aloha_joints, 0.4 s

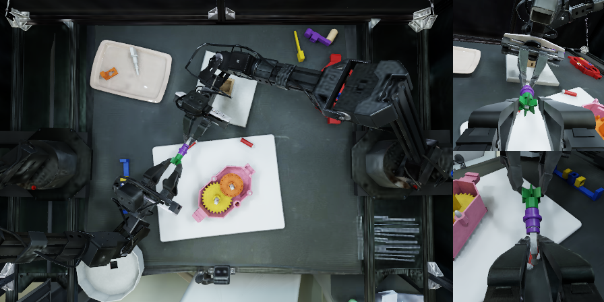R joints -29 49 -17 74 79 -119, 62 86 66, -83 44 -34, 48 88 -4, 7. L joints -37 19 41 76 79 -167, -1 122 91, 83 -48 -28, -42 -87 27, 23. Camera 15 -8 701, 3 -1 -100, 0 -100 1
[-0.644, 0.338, 0.716, 1.318, 1.385, -2.911, 0.38, -0.504, 0.855, -0.304, 1.283, 1.381, -2.071, 0.11]

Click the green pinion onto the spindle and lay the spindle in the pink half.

[-0.674, 0.350, 0.684, 1.287, 1.403, -2.887, 0.00, -0.486, 0.854, -0.300, 1.288, 1.381, -2.069, 0.00]
